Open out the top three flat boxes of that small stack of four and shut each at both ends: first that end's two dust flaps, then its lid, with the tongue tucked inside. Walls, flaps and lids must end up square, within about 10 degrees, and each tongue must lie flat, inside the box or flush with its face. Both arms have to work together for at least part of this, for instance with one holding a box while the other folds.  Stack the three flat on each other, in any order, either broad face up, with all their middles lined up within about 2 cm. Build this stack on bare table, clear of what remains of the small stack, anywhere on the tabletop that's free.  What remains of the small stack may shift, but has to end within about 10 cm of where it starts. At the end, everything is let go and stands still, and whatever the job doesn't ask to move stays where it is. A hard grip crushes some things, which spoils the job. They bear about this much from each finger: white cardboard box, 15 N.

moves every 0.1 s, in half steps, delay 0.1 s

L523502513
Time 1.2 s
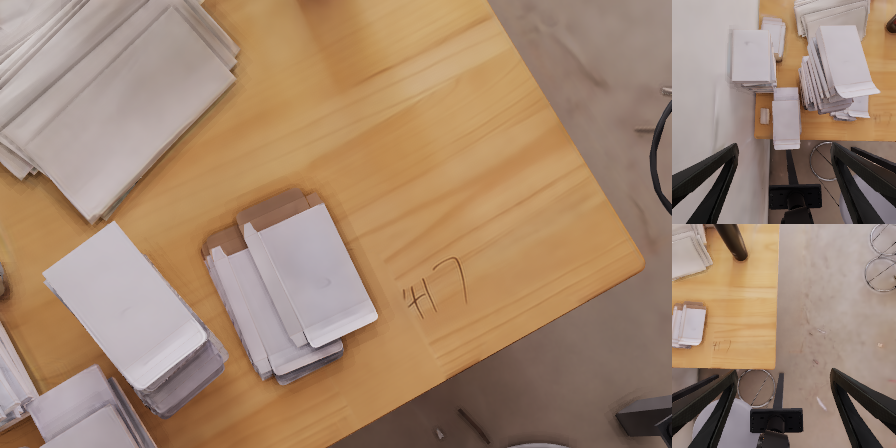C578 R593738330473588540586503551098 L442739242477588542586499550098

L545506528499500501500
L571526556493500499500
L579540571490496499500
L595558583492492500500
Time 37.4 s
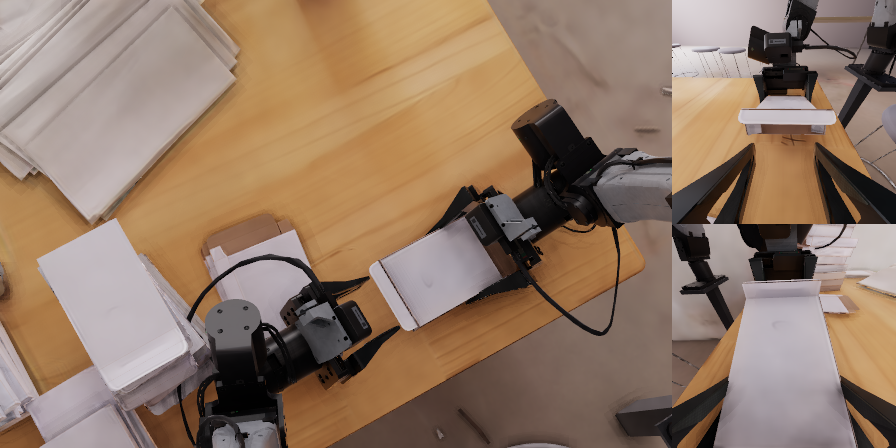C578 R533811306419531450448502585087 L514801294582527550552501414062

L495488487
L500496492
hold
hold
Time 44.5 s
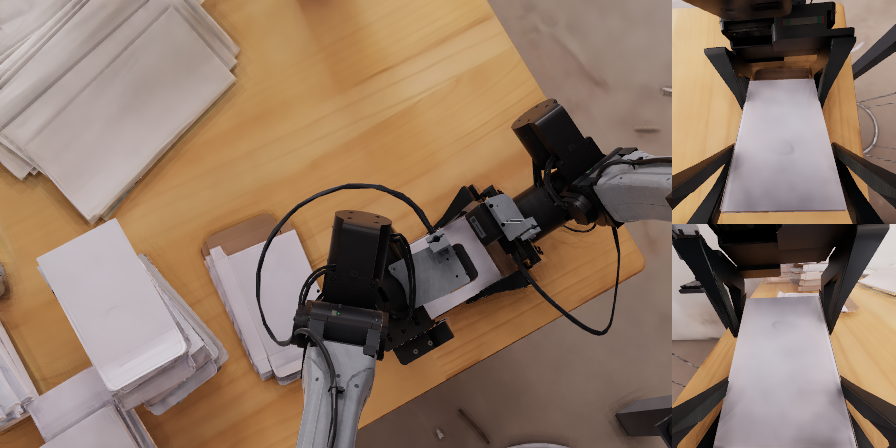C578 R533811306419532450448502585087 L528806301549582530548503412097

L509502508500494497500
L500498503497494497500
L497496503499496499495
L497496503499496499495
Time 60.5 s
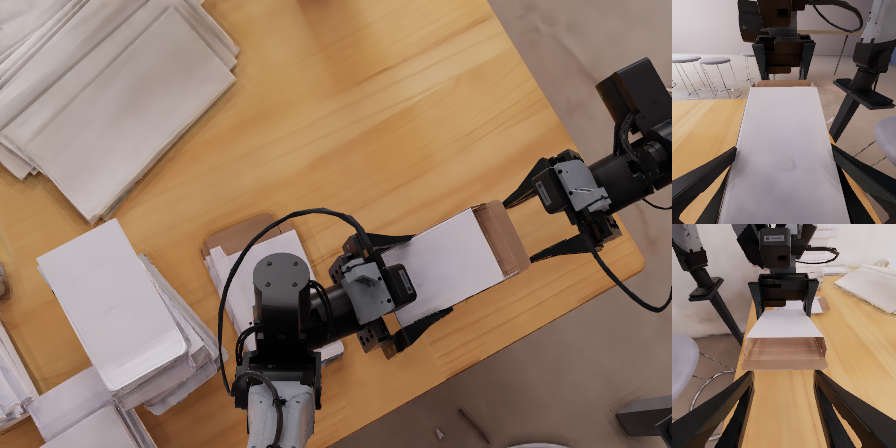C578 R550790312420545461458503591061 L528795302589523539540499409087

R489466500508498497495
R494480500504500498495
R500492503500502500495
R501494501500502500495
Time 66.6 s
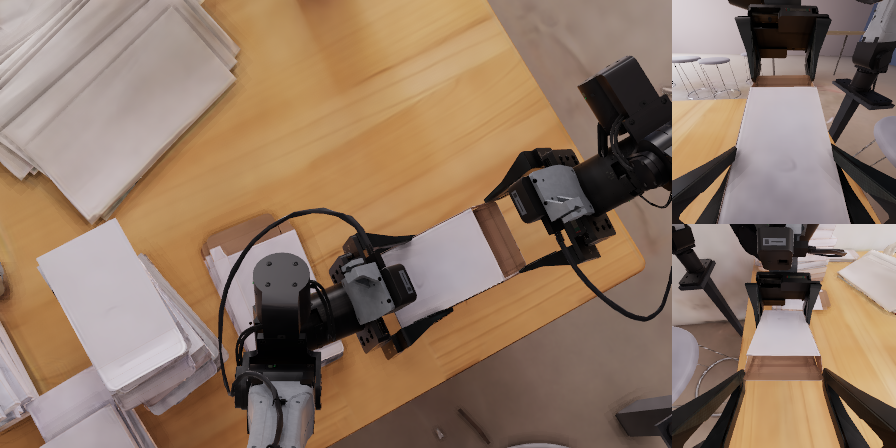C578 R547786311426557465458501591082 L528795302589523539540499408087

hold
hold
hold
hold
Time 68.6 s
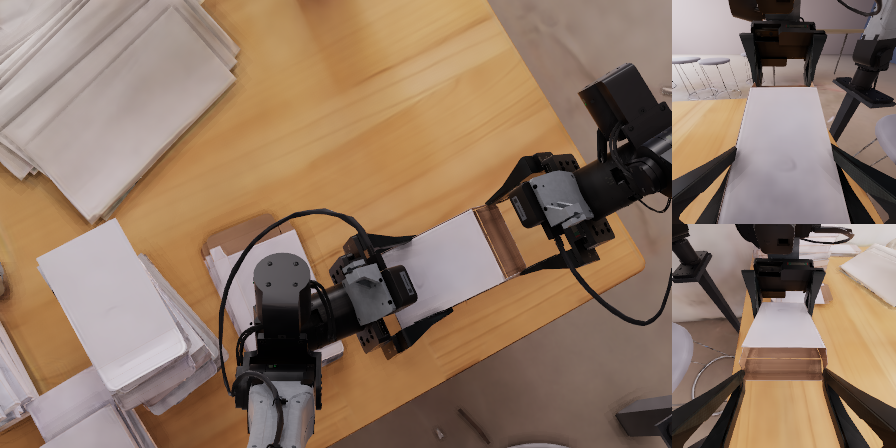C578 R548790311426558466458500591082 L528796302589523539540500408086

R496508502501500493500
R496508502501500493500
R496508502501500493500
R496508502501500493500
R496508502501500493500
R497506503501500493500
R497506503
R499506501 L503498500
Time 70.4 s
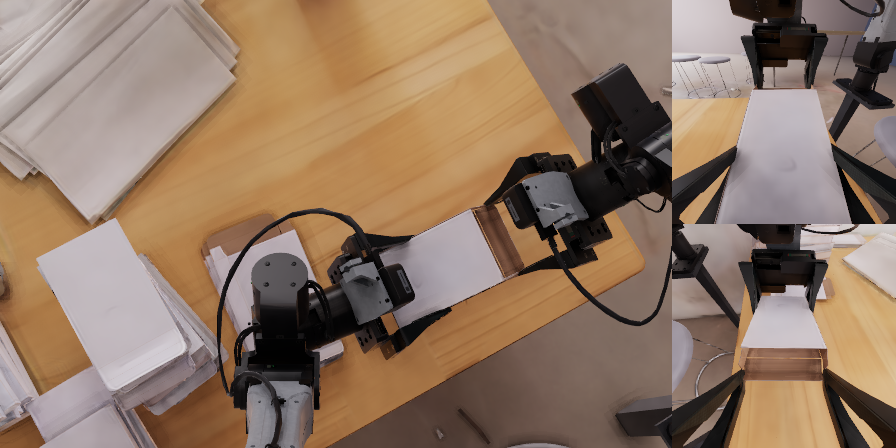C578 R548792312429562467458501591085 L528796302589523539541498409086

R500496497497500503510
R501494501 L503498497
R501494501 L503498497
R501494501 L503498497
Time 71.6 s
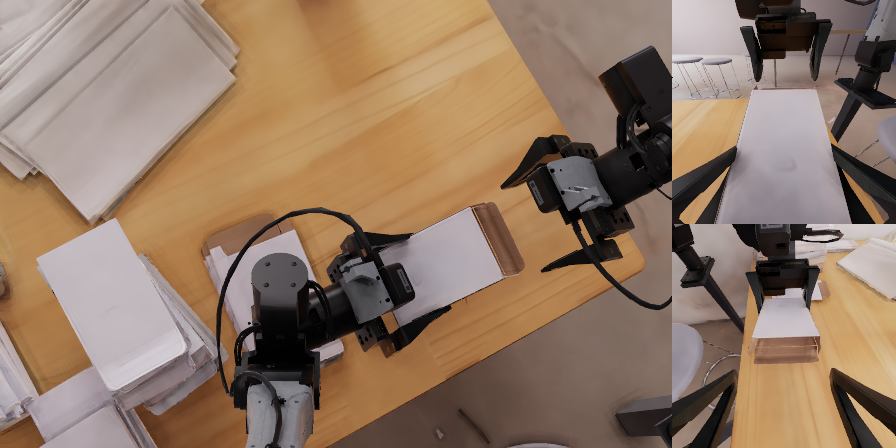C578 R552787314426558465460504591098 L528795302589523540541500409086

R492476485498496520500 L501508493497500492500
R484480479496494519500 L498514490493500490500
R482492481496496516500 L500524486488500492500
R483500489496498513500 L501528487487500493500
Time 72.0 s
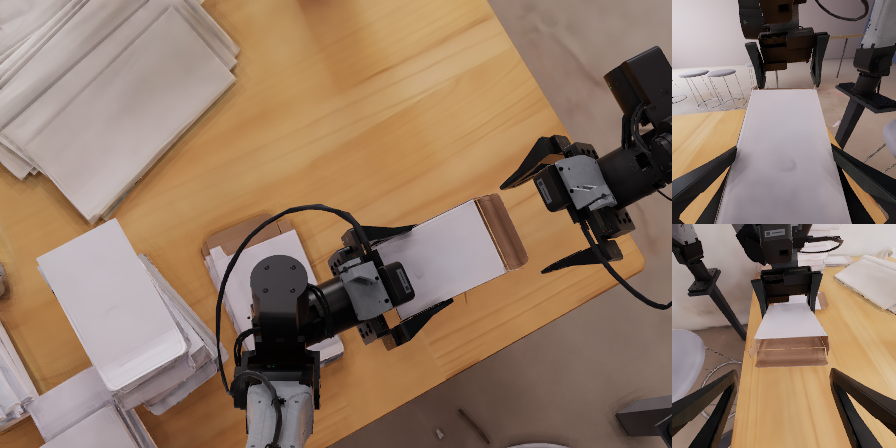C578 R551785313423552464459502591098 L528791304589517541541506409086

R488502489495500509500 L500536486486500495500
R491500492496500504500 L498540484484498496500
R494502492 L498540484484498496500
R497502492 L498542484483498498500
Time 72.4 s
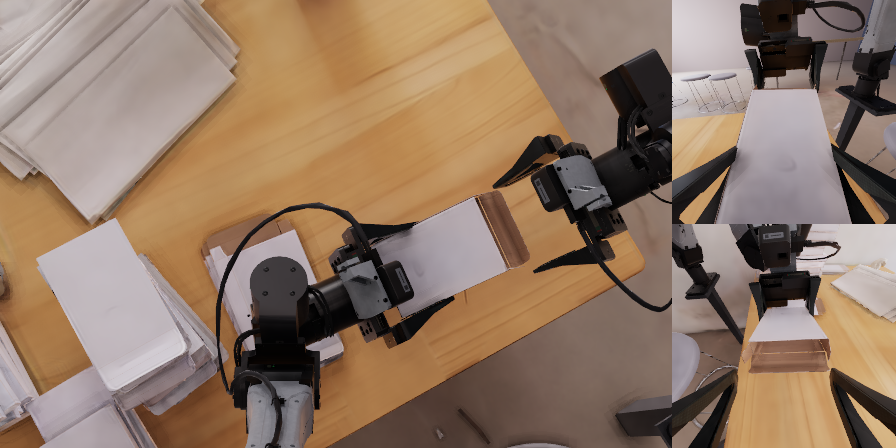C578 R549784313421549464459501591098 L528790304590515541541506409086

R497502492 L498542484483500498500
R498502490 L499542483484500499500
R498502490 L500536486486500498500
R500502492 L500522492490500499500
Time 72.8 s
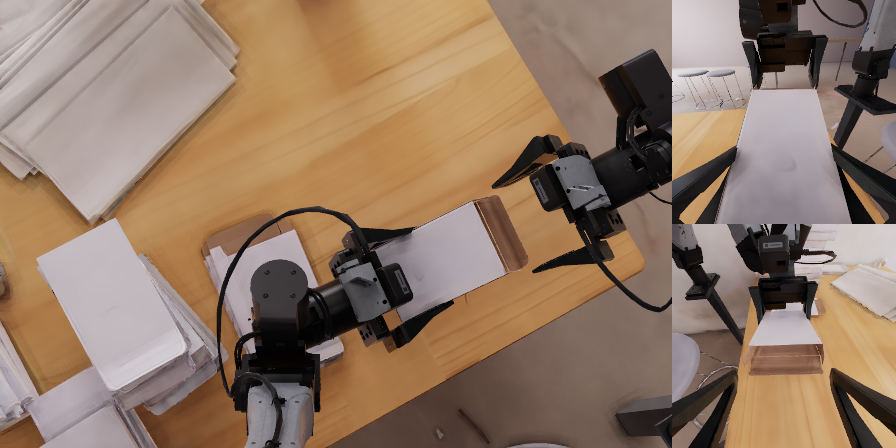C578 R549785313420549464459501591098 L528793303590517541541502409086

R498500493 L500508497
R498498496
hold
hold
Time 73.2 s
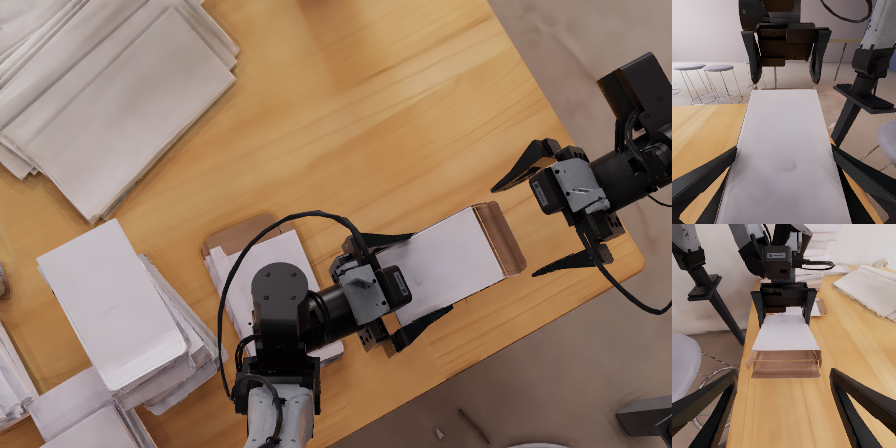C578 R549785312420548463459501591098 L528795302590517540541500409086

hold
hold
hold
R515496519499500516500
R528492537495502528500
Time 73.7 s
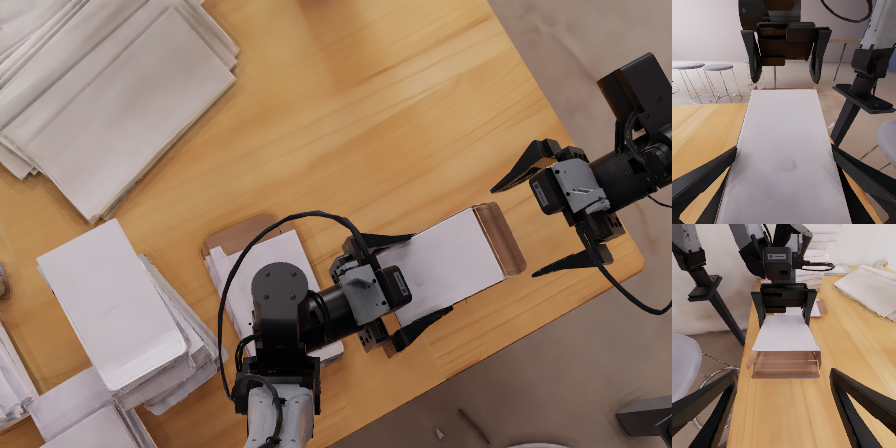C578 R549784312420547463458501591098 L528795302590518540541499409086

R523500525495500526500
R506502505501496517500
R497494497505494510500
R498496496503496506500
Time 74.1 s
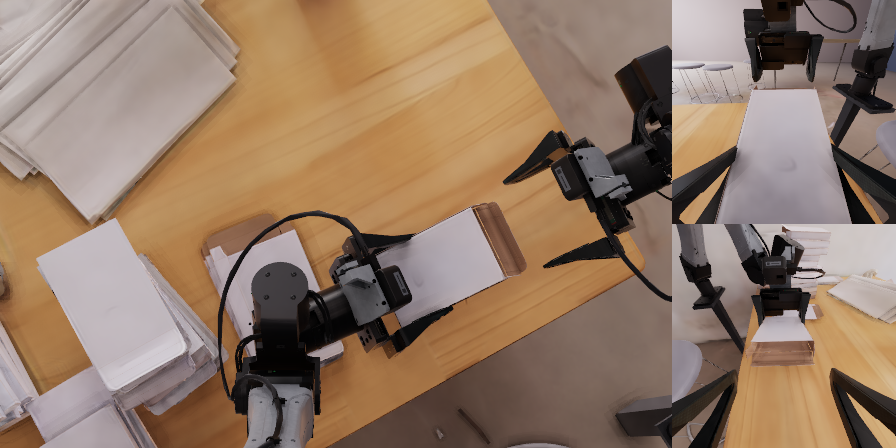C578 R552785314416538462460502591098 L528795302590518540541499409086

hold
hold
hold
R493500493
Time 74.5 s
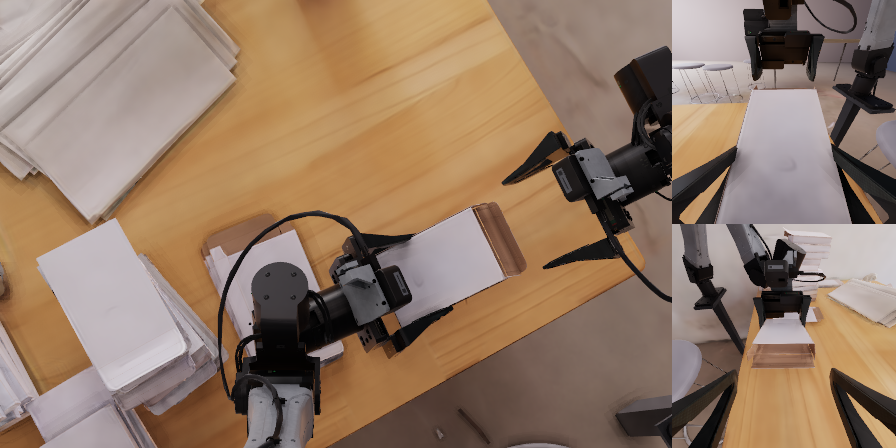C578 R552785314416537461459501591098 L528795302590518540541499409086

R487498485503498503500
R482500484
R483496486
R484494491
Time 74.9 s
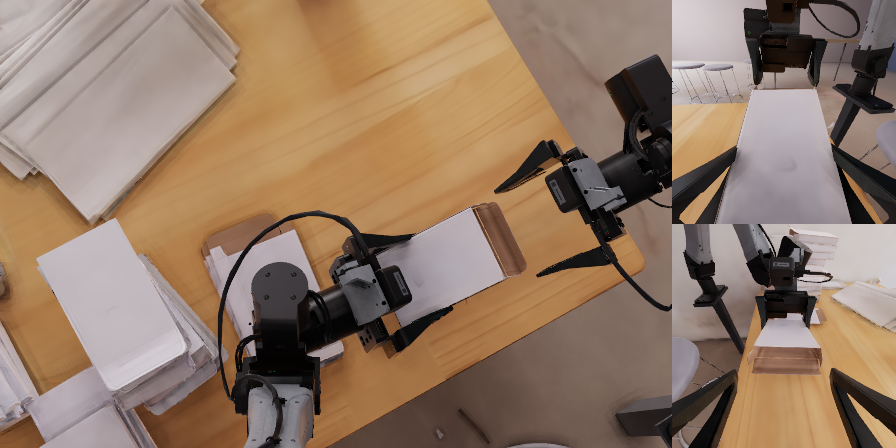C578 R549786312416537460457498590098 L528795302590518540541499409086

R487496493
R494500500494504497500
R499504507493504496500
R500502508
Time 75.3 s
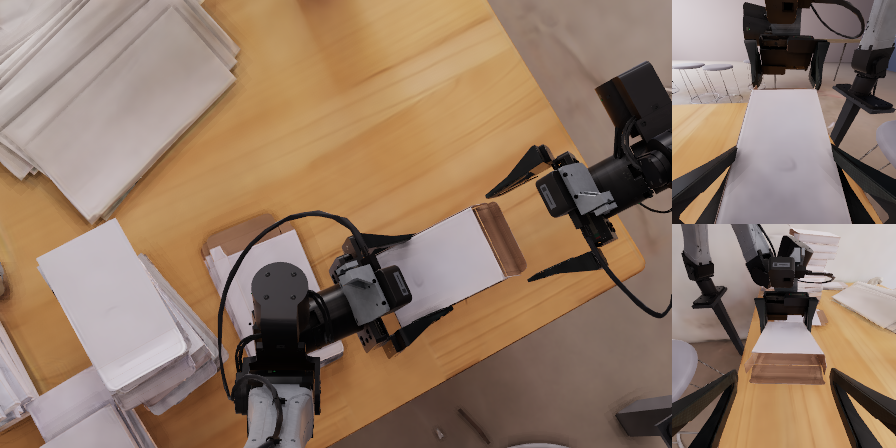C578 R548787311416536460457499590098 L528795302590518540541499409086

R500502508
R500502508499502499495
R499502510499502499495
R499500510499502499495
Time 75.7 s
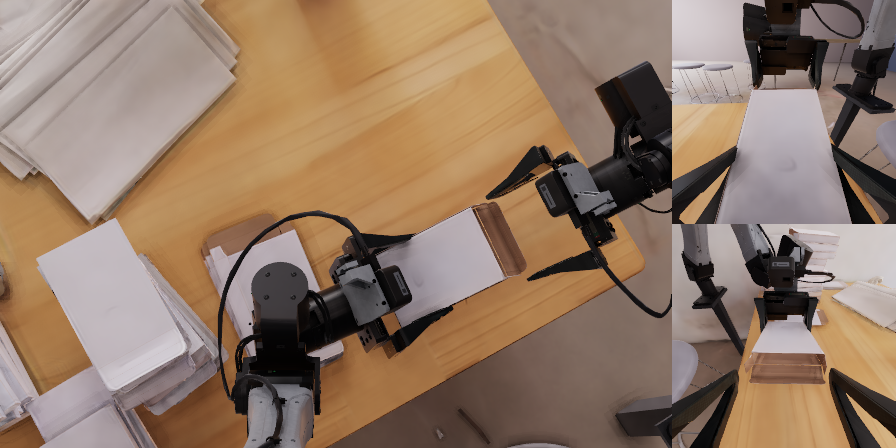C578 R548787311416536460457500590093 L528795302590518540541499409086

R499498510499502499495
R497496509501502499495
R497496509501502499495
R497496506
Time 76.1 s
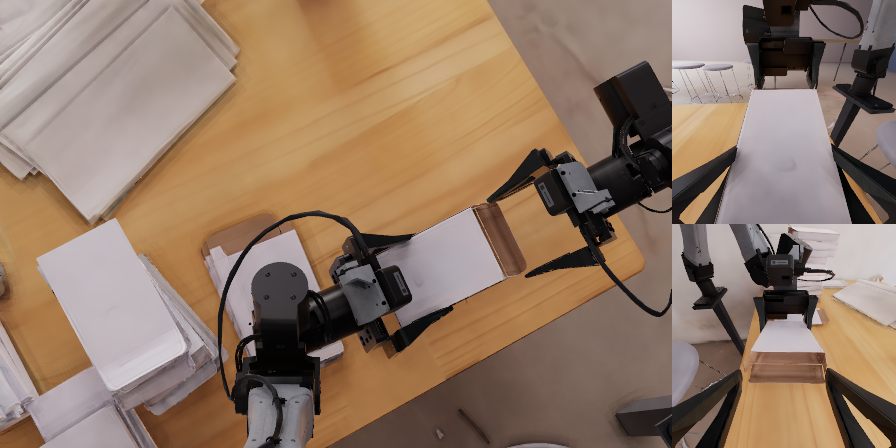C578 R548787311416537460457501590087 L528795302590518540541499409086

R499498504
hold
hold
hold
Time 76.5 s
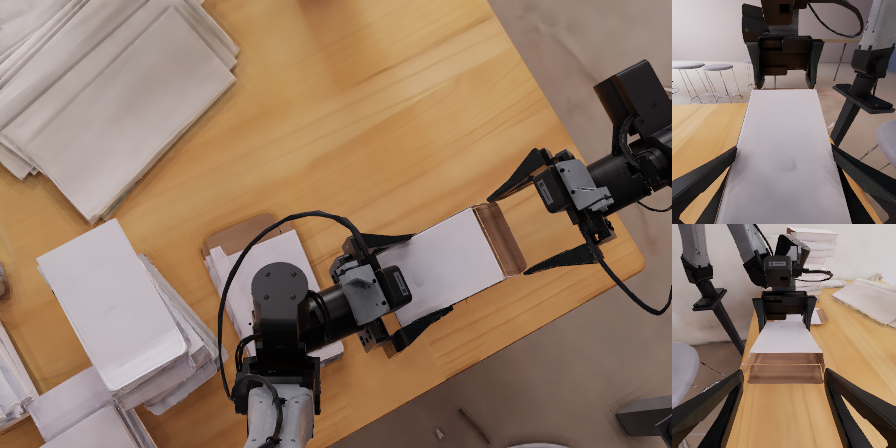C578 R548787311416537460458502591086 L528795302590518540541499409086

R501500501503500500495
R501500501503500500495
R501500501503500500495
R500498500
hold
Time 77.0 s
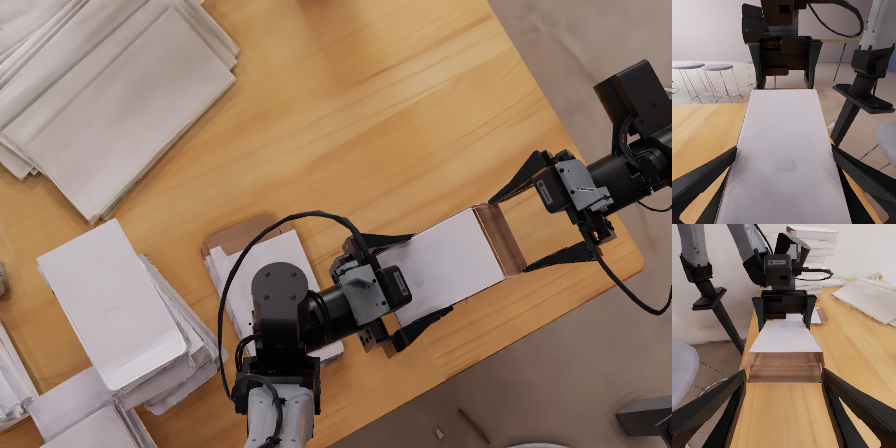C578 R548787311416537460458502591079 L528795302590518540541499409086

hold
hold
hold
hold
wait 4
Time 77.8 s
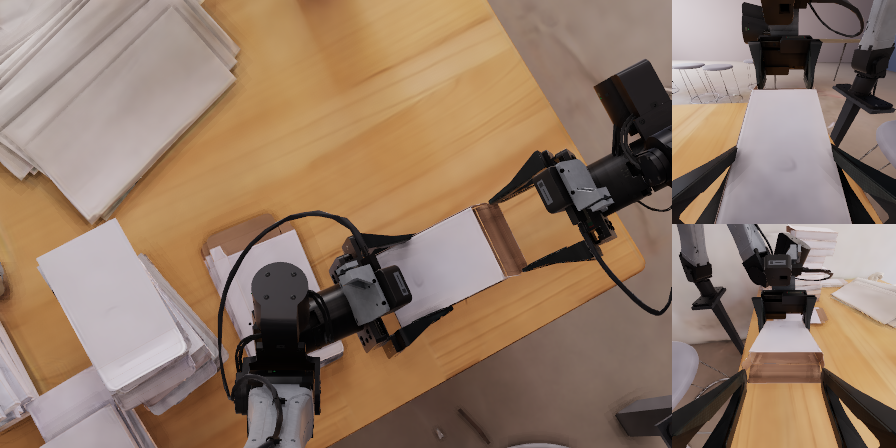C578 R548787311416537461458502591079 L528795302590518540541499409086

hold
hold
R500500500500500500511
R500500500500500500511
R500502500500500500506
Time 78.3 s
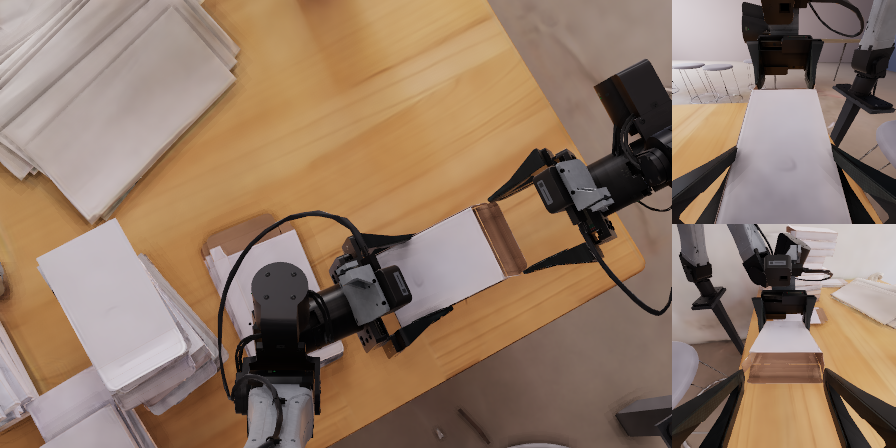C578 R548787311416537461458502591089 L528795302590518540541499409086

hold
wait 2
R506498511501500501509
R512494522503502503509
R506490517512500490500
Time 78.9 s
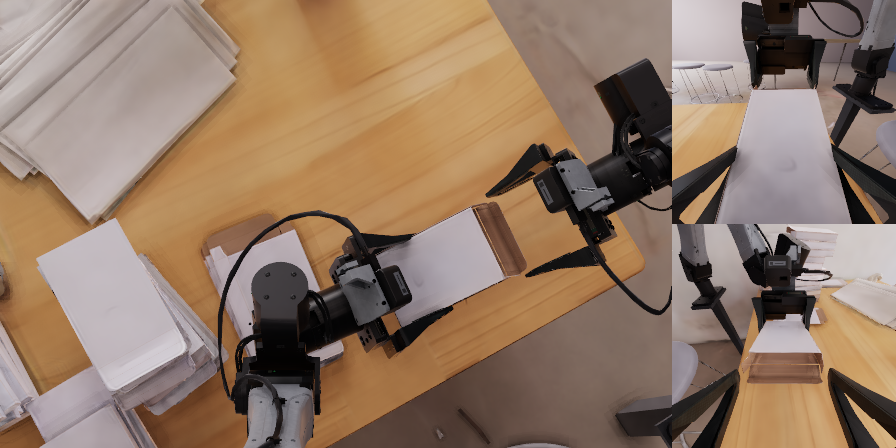C578 R548786313416537461458500591098 L528795302590518540541499409086

R500494503518500475500
R500500497520500464500
R501504499520502458500
R504512504516504460500
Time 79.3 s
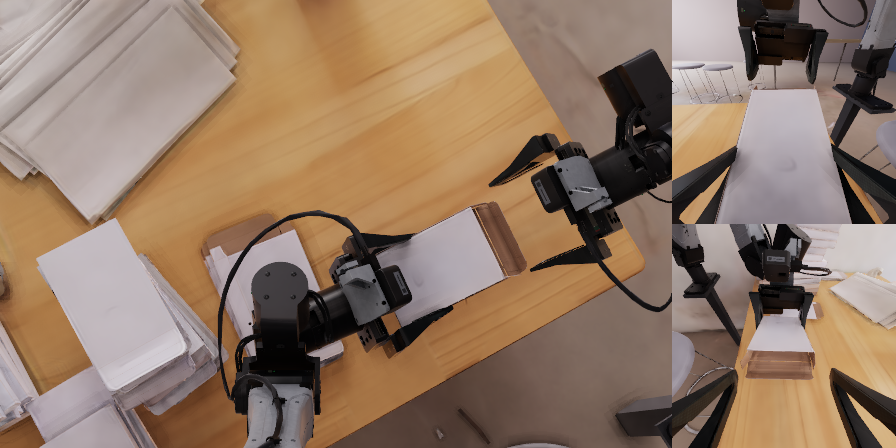C578 R548784313421551466457495590098 L528795302590518540541499409086

R506518505513506463500
R504538496502504472500
R502556486492504476500
R502540486488504486500
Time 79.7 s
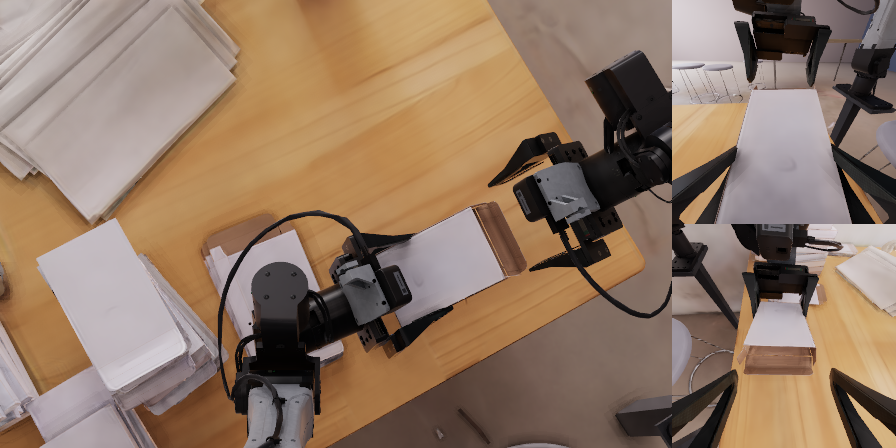C578 R549786314428563470457495590098 L528795302590518540541499409086

R502526489487502493500
R504520487487502496500
R504520487487502496500
R504520487489502495500
R504520487489502495500
R504520487489500495500
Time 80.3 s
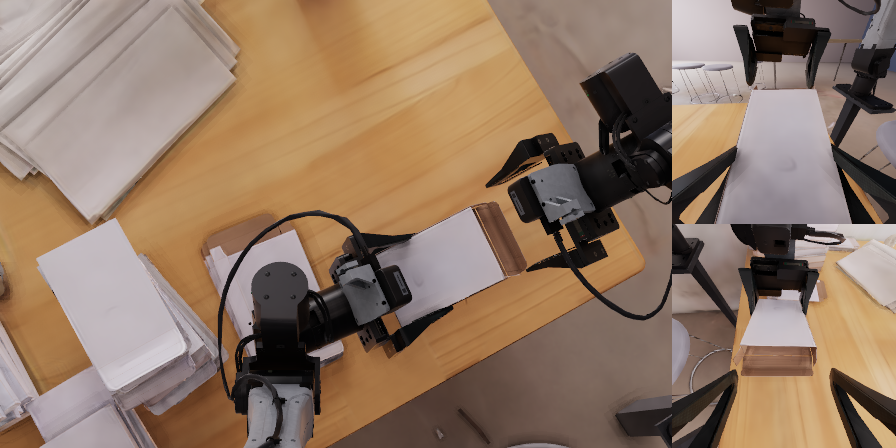C578 R548787314429564470458496591098 L528795302590518540541499409086

R504520487490500496500
R504520487490500496500
R502516489491500497500
R501508493493500499500
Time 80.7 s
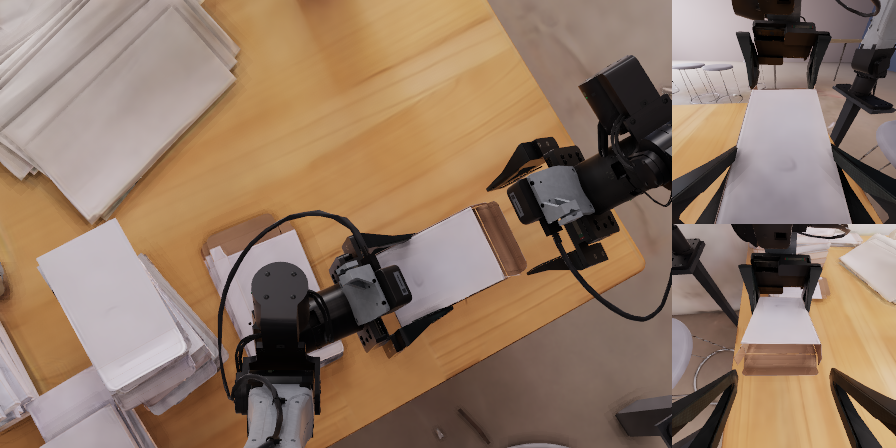C578 R549789313430564469459500591098 L528795302590518540541499409086

R500502494
R498500496
hold
hold
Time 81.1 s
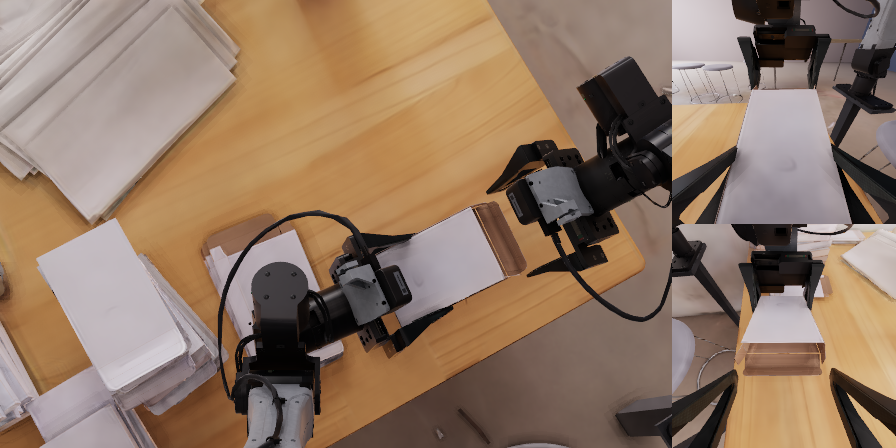C578 R549789313430564468459501591098 L528795302590518540541499409086

hold
R497504503503500497500
R493506507504500493500
R493508507505500491500
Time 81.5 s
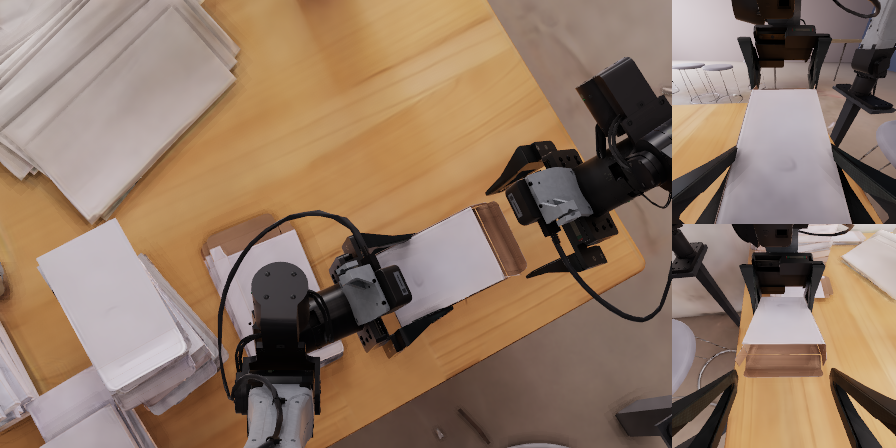C578 R548789312430564467458502591098 L528795302590518540541499409086

R495508511505500491500
R499502510505502494500
R504498507504502498500
R503496508
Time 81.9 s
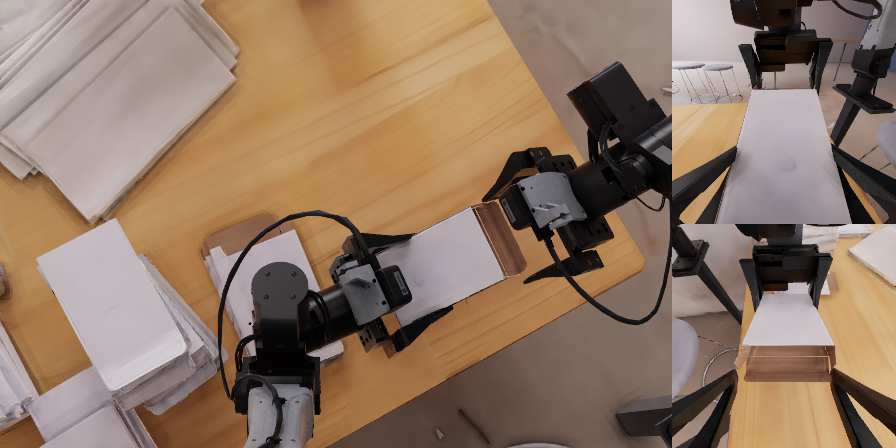C578 R548791311432565465458504591098 L528795302590518540541499409086

R504496507
R504496507506500500495
R504496507504500498495
R503496508506502500495
R503496508506500500495
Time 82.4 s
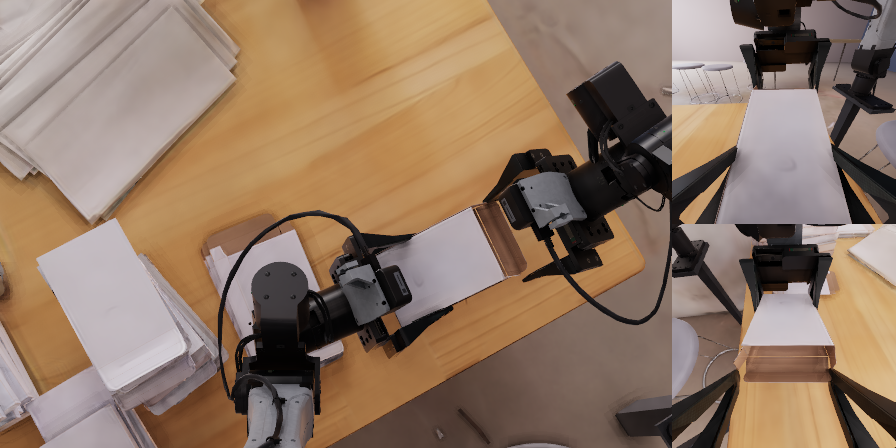C578 R548791311432565465458504591093 L528795302590518540541499409086

R502496507506500500495
R502496507506500500495
R502496507
R500496506 L497502503
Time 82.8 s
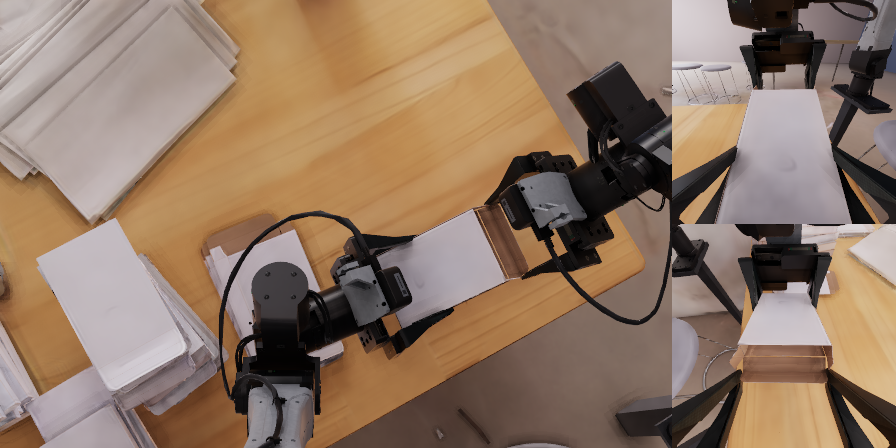C578 R548791311432565466458504591086 L528795301590517539540499408086

R499494504 L497502503
R499494504 L497502503
R499494504
R497494503501500501495
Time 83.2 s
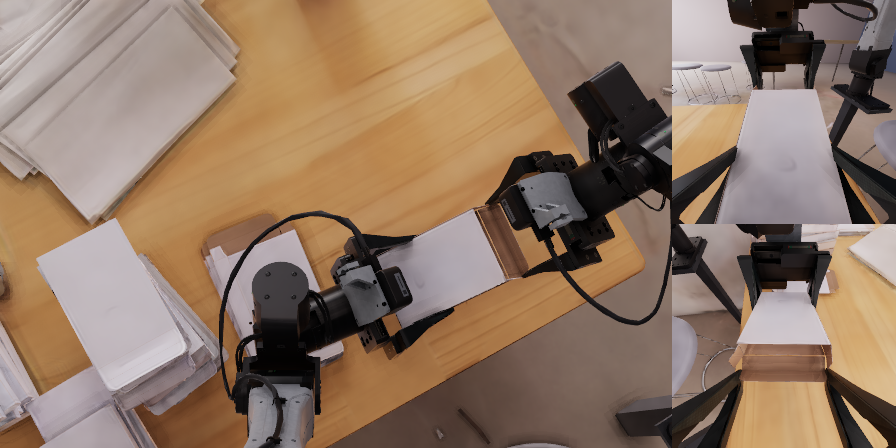C578 R548791311433566466458503591086 L528795302590517539540499408086

R497496503501500501495
R499496501501500501495
R499496501501500501495
R499496501500500500495
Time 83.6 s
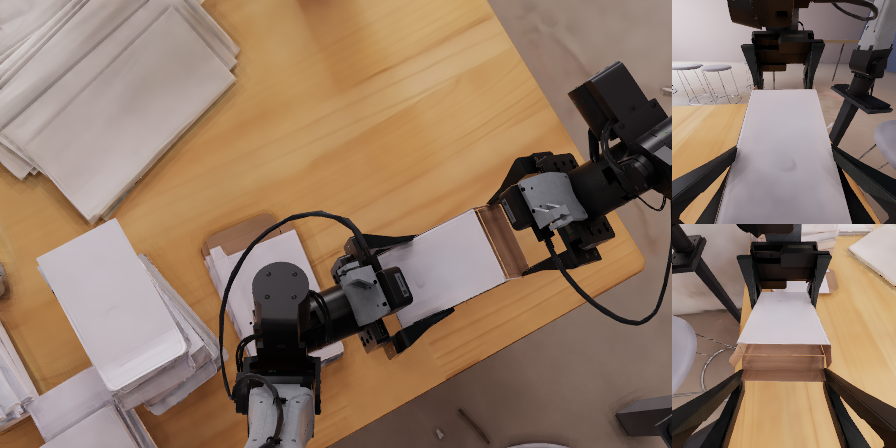C578 R548791311433566467458503591082 L528795302590517539540499408086

R499496501499500501507
R499496501
R497496500
R497496500
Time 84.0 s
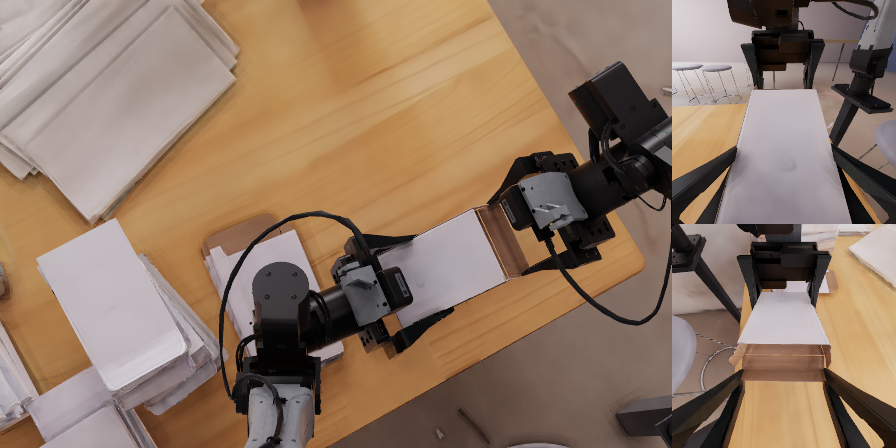C578 R548791312433566467458502591082 L528795302590517539540499408086

hold
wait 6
R501506499497500506500
R504514498493502510500
R500516489490500507500
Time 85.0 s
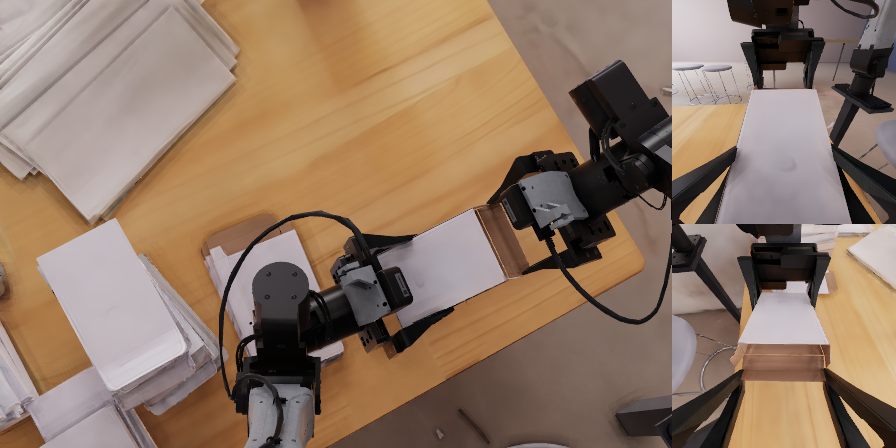C578 R548790312432565467457501590082 L528795302590517540540500408086

R495522479489500500500
R495526479489500498500
R498528482489502498500
R500524489493502496500
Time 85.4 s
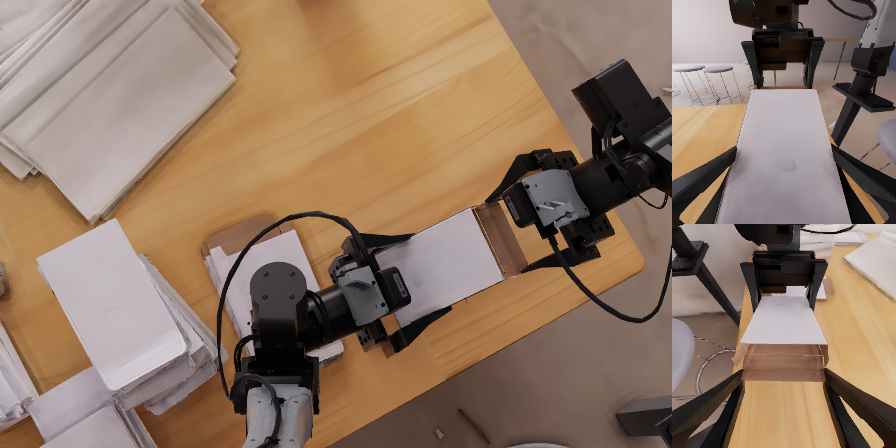C578 R548790312430563467457500590082 L528795302590517540541501409086

R501516496496502496500
R501514496496502496500
R501514496496502496500
R501514496496502496500
R501514496496502496500
R501514496
R501516496
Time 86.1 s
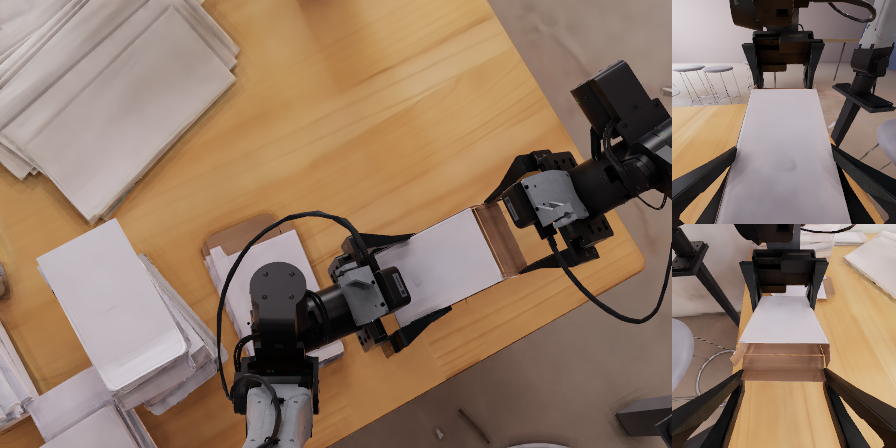C578 R548791312430563467457501590082 L528795302590517540540500409086

R501516496
R501514496
R503510497
R503510497
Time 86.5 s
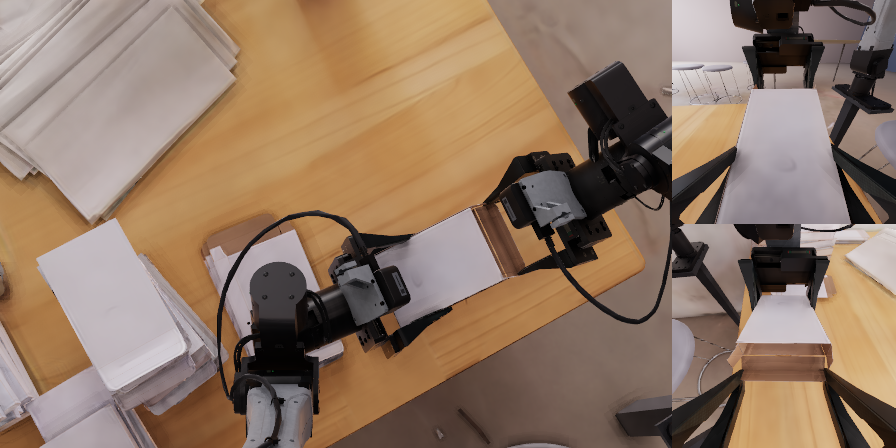C578 R547791312430563466458502591082 L528795302590517540540499409086

R504508498
R504506498
R503506500
R503504500
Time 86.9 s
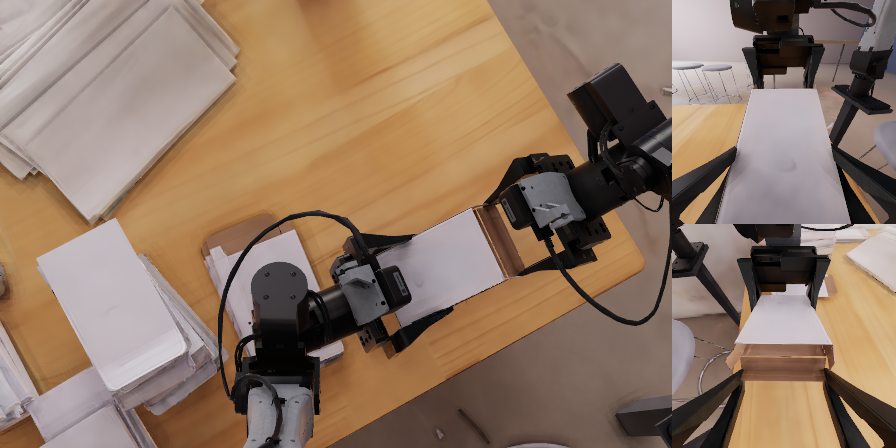C578 R547792311430563466458502591082 L528795302590517539540498408086

R503504500
R503504500
R503504500
R503504500
R503504500
R503504500
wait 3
R503502500501500499516
R501502501501500499516
R500500500500500500509
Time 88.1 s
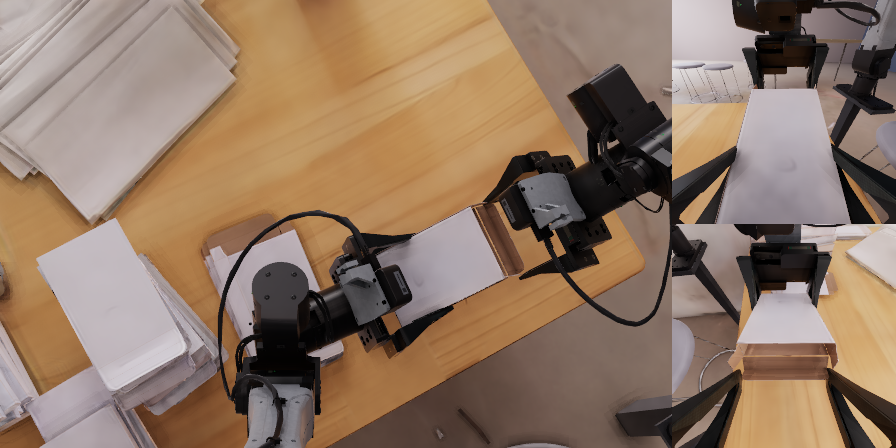C578 R548793311431564466458503591097 L528795303589518542543499410086

R499496499 L504498493
R499496499 L504498493
R499496499 L504498493
R505472510504500507500 L504498493
R511448521507500512500 L503498494
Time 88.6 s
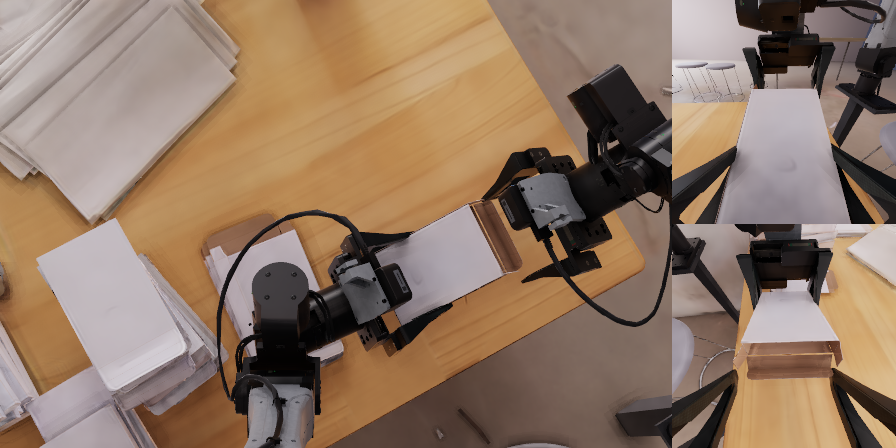C578 R548793311431565467459503591097 L528795303589518542542499409086

R508448524503500517500 L503498494
R499448527502498521500
R489448523502496524495
R484452520501496525495
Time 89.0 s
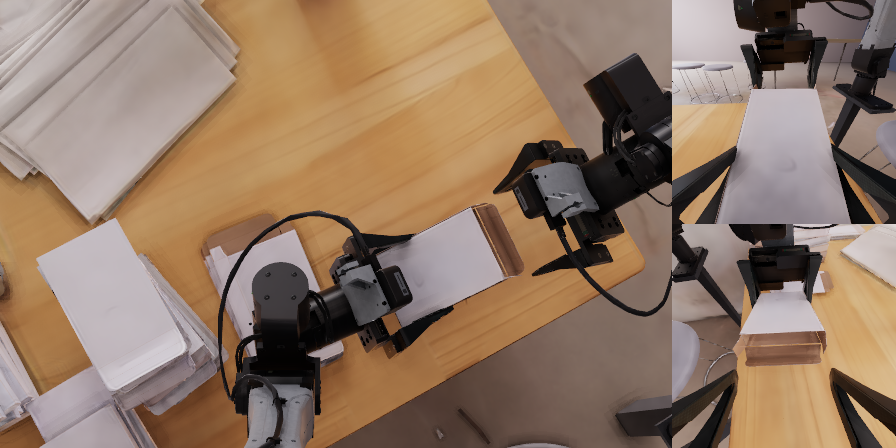C578 R551790314429561466461505592096 L528795302590518540541499409086

R474458525501498525495
R468464528497500524495
R461470524499498518495
R455474518500496514495
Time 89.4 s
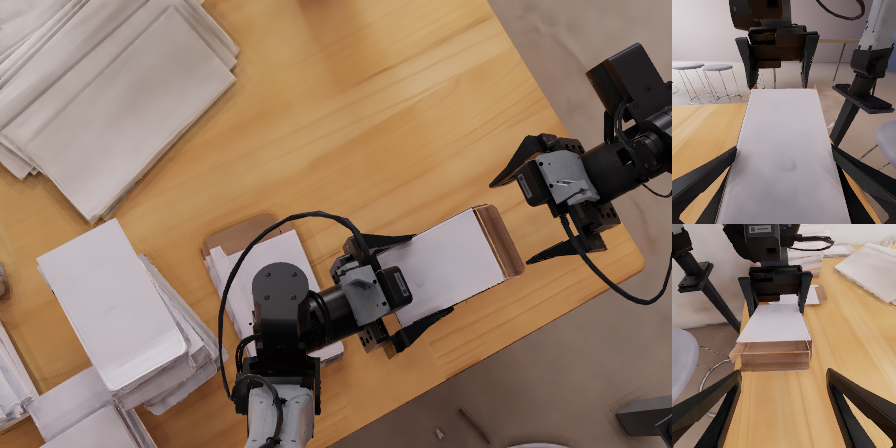C578 R548788316424555465460504592088 L528795302590518540541499409086

R465490505500496506495
R474508492499498499495
R477496489500498500495
R483484489504500501495
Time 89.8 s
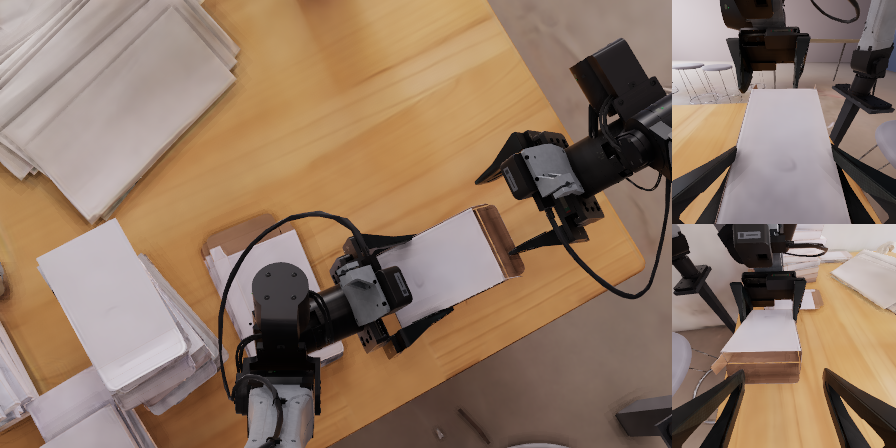C578 R544788317424554464459503591082 L528795302590518540541499409086

R494484483504500501495
R503484476504500501495
R509482473504500501495
R508482474506500503495
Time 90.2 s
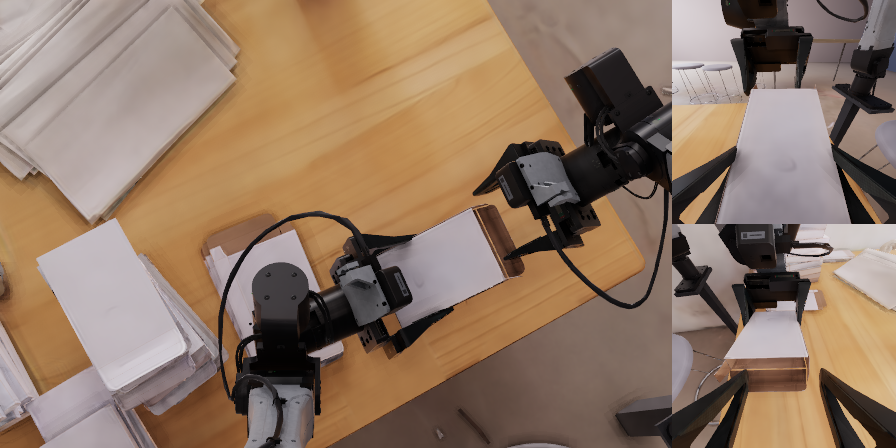C578 R544788313424554464460504591074 L528795302590518540541499409086

R504486484502500504495
R500488494500500506495
R509472508505500510500
R519454518509500514500
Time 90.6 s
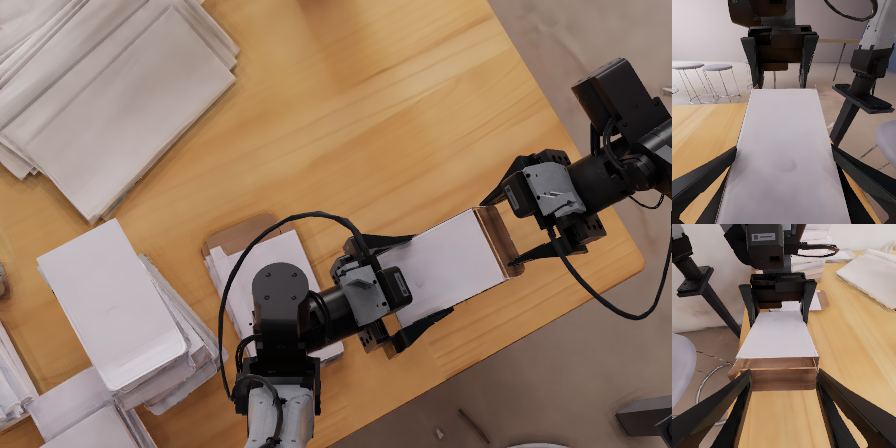C578 R545788312424554465460504592067 L528795302590518540541499409086

R526466505503498511519
R524478495503496511519
R502480489505494510522
R490480485505492510513
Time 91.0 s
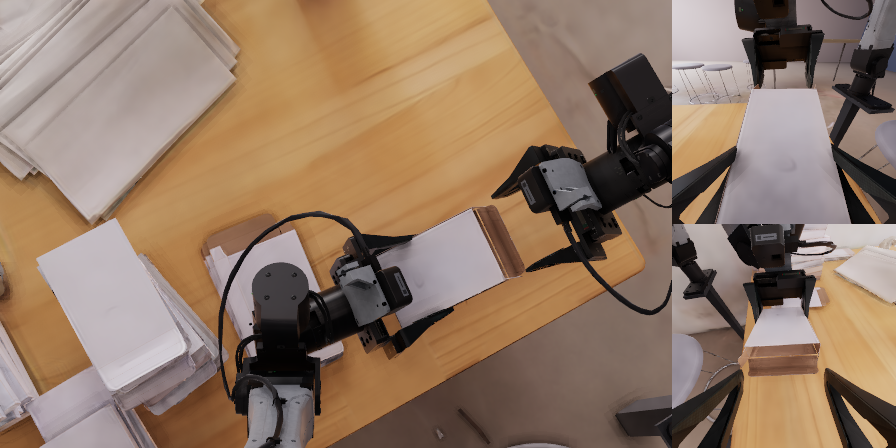C578 R549788312424553464461507592092 L528795302590518540541499409086

R487482488506494508506
R488484492507496504500
R491484495506496505500
R493484496504498504500
